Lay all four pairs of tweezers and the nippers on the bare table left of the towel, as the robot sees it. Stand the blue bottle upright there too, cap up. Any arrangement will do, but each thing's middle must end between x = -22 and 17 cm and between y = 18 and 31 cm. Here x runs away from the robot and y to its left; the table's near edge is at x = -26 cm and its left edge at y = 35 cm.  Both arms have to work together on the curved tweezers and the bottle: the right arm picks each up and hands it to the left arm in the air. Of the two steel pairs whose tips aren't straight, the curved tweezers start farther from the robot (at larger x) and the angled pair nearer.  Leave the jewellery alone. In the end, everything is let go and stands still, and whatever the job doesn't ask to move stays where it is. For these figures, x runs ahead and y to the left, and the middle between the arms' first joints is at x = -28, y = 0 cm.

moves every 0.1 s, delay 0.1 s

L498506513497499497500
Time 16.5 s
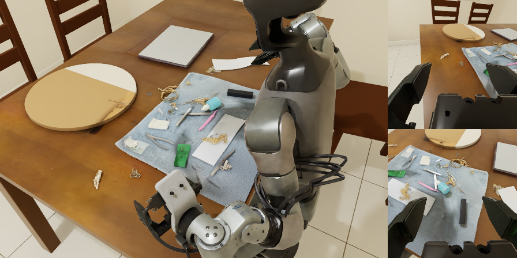C543 R542621461419558506508501600082e599618433 L479624341438523575576492565082e542633325

L497511525495497494500
L495519544490496490489
L494525555488494487489e498486480
L495529563486494484486e481475463
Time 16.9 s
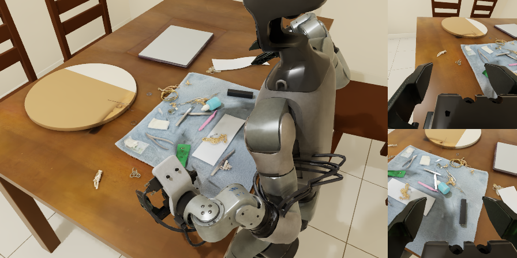C543 R542621461419558506508501600082e599618433 L477628350436533569572492569075e539634326

L501531574489497481491
L502532576489496481487
L506538572485497479491e427507534
L508543567481497477488e439495533
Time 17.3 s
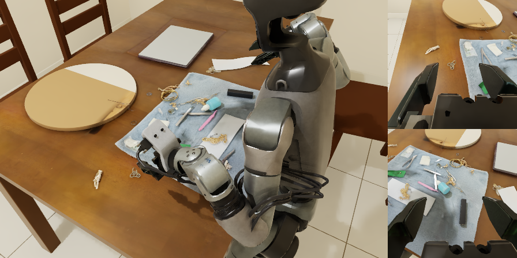C543 R542621461419558506508501600082e599618433 L472636374437552558563491577058e522633327

L505542568483495477491
L504541563483494478488
L502539558482494480492
L499532547483494483500
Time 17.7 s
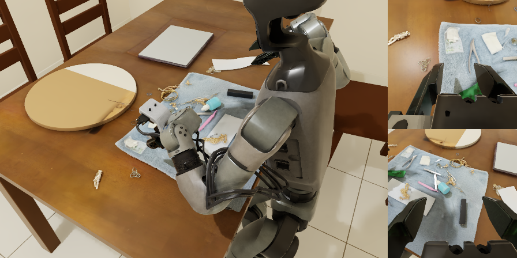C543 R542621461419558506508501600082e599618433 L473647399451576543557491581043e505631344

L497527538484493486500
L495519523488494491500
L495511515492496495500
L495503507496498498500
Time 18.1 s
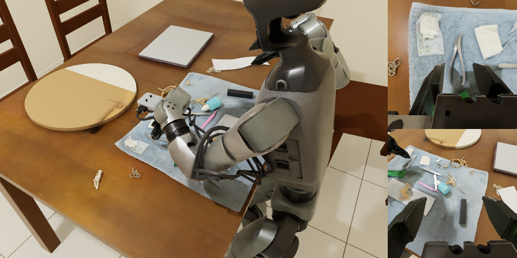C543 R542621461419558506508501600082e599618433 L473657412464589526551496586041e500627361

L497497506
L497495505
L498493505502500502500
L497493505502501503500
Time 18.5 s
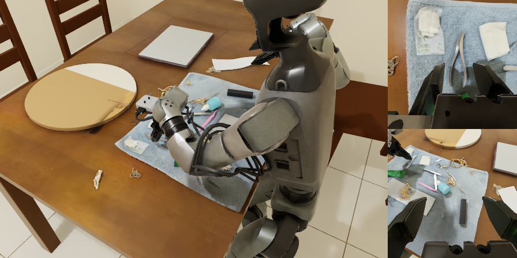C543 R542621461419558506508501600082e599618433 L473659412466591522549498587041e499626363

L497492506502501503500
L498494505
L499496503
hold
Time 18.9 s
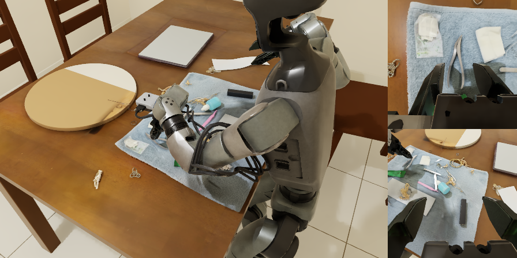C543 R542621461419558506508501600082e599618433 L472657413464590524550497587041e499626363

hold
hold
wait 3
L500506499
L500511498
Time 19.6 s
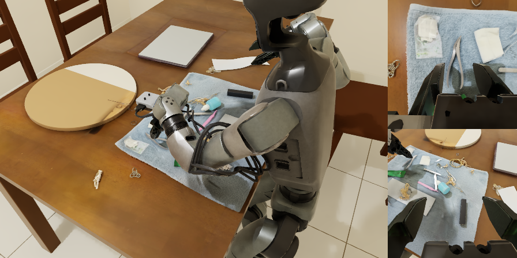C543 R542621461419558506508501600082e599618433 L472657414463590524550497587041e499626363

L501517497500501499500
L500519496
L499518497
L499515497
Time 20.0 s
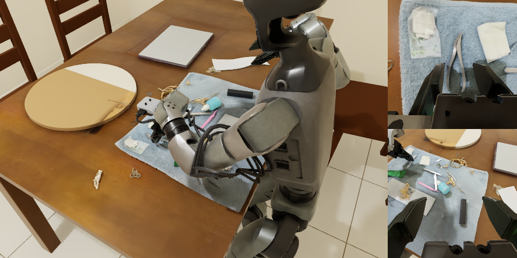C543 R542621461419558506508501600082e599618433 L472661414464590525551496586041e500627362

L499511497
L500509497
L500507497499500500460
L500506496499500499460
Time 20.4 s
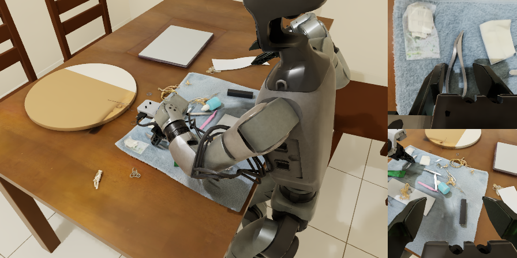C543 R542621461419558506508501600082e599618433 L472664414464589527551495586034e500627362

L500506493498500499474
L500506493498500499478
L500506493497499499478e504503500
L500506494497499499478e504503501
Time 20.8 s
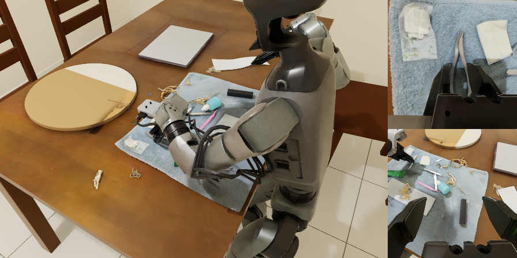C543 R542621461419558506508501600082e599618433 L472664415464589528552494585023e500628362

L499498493
L499489494
L498479492
L500469500503500499490
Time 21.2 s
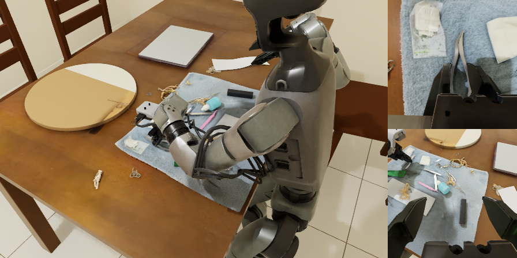C543 R542621461419558506508501600082e599618433 L471663411464591522551500586023e501628362

L499468504505501500490
L499473504505501500490
L499482504504502500490
L500487506504502500490
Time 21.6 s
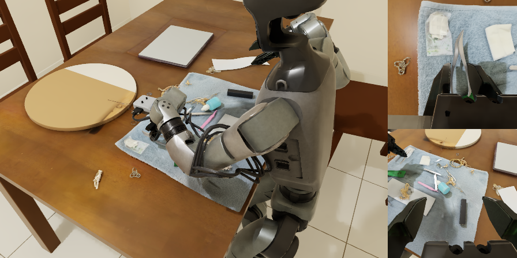C543 R542621461419558506508501600082e599618433 L471656409464591521550500586023e499627362

L501491508504501500490
L501492508504501500490
L501492508504501500490
L501492508504501500490
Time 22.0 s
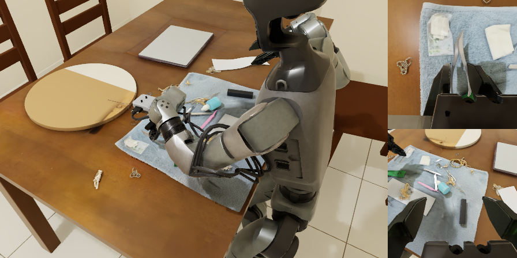C543 R542621461419558506508501600082e599618433 L471655409464591522551499586023e499626362

L501494507504501500490
L501496504
L500498502
hold
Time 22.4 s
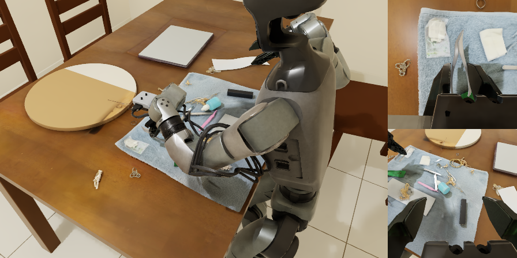C543 R542621461419558506508501600082e599618433 L471654410464590524551497586023e499626362

hold
hold
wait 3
L498500492499506500490
L496500484499513501490
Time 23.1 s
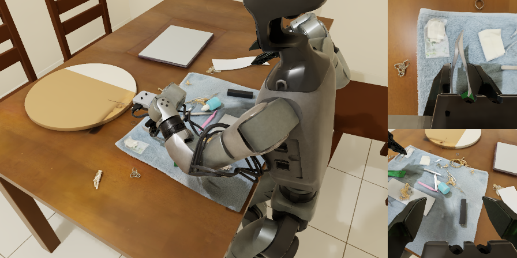C543 R542621461419558506508501600082e599618433 L471654410464590525552497585023e498626361

L495500472500524501490
L495501466500532500490
L495501461500536500490
L494501458499538500490e485467448
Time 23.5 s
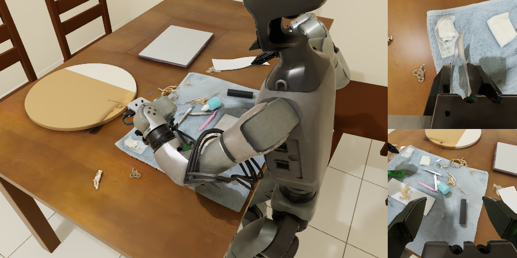C543 R542621461419558506508501600082e599618433 L468653401472589536574496567023e494621351

L491502453497537502490
L492504454497538502490
L493504457499540502490
L496506460499541501490
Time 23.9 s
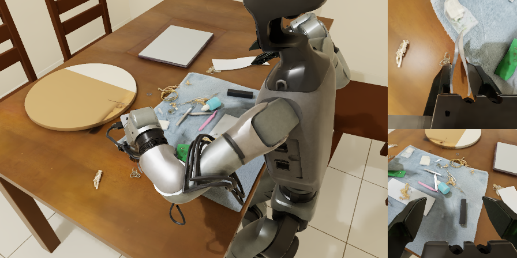C543 R542621461419558506508501600082e599618433 L464653384488589543595498530023e491607332

L493506458499539501490
L490506454498537502490
L488512455498529502490
L488517457498522503490
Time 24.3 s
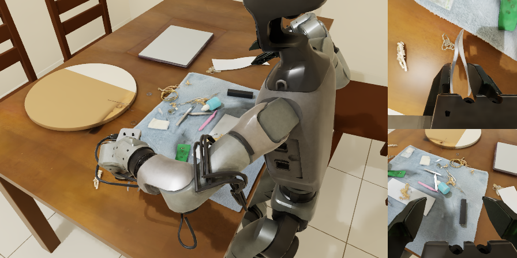C543 R542621461419558506508501600082e599618433 L462654371509589546599498484023e494600325

L490523465498512502490
L492525472498506502490
L494522480
L495518485
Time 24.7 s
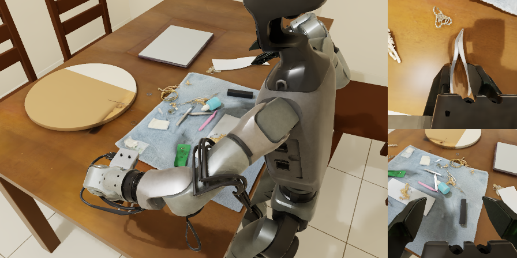C543 R542621461419558506508501600082e599618433 L460662362515589544595499468023e494604325

L496512489
L497508491
L497505491498498500517
L498504492499498500517
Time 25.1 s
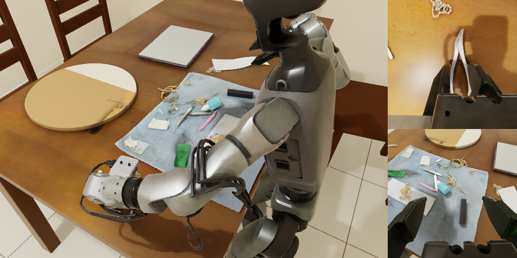C543 R542621461419558506508501600082e599618433 L459666360515589543595499467024e493607327

L498503493499498500514
L499501493
L499501493
L498501493498498501500
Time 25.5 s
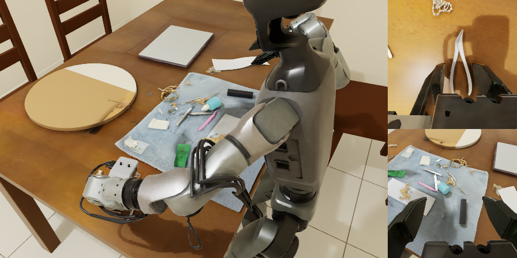C543 R542621461419558506508501600082e599618433 L459666360515589544595500468040e493607327

L498501494
L498500496
L499500498
hold
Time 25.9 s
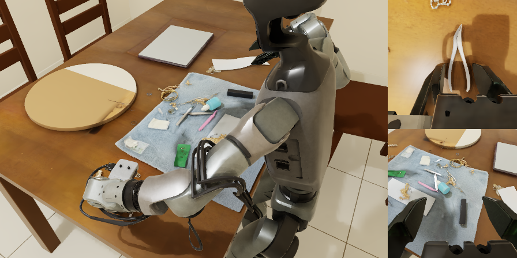C543 R542621461419558506508501600082e599618433 L459667358515589542595499469040e494607327

hold
hold
hold
L501492502
L502484504
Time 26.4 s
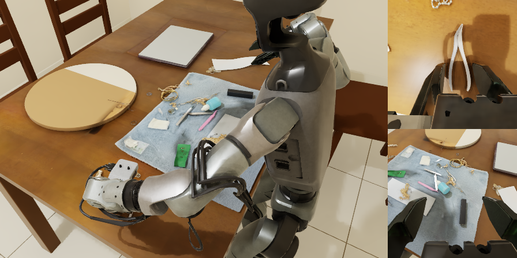C543 R542621461419558506508501600082e599618433 L459666358514590542595500469040e494606326

L507475514500501499500
L511469525
L517471539502503499500
L522477548502503498500
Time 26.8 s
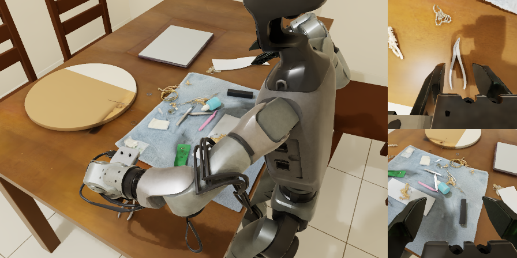C543 R542621461419558506508501600082e599618433 L460658362514590541595500468040e494602325

L525487559502504498496
L527495563501503498500
L528501564500503498494
L526502562499503499500e487521542
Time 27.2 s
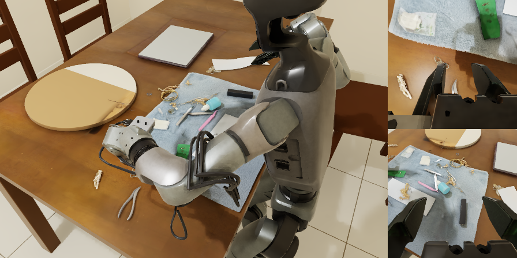C543 R542621461419558506508501600082e599618433 L469652384518588543593500463036e490603331

L524503561499503500494e490521549
L521501562
L518498563500501502495
L520502561499502501500
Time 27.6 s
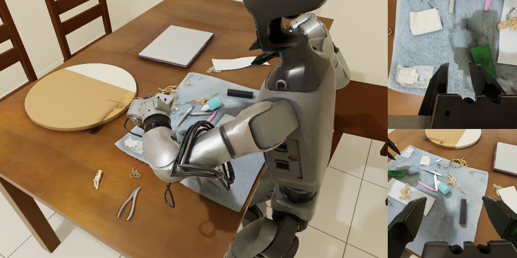C543 R542621461419558506508501600082e599618433 L479653408521588543591498459029e487609348

L519505557498502501495
L517507555498502501500
L512510545499502502500
L510511538500502502500
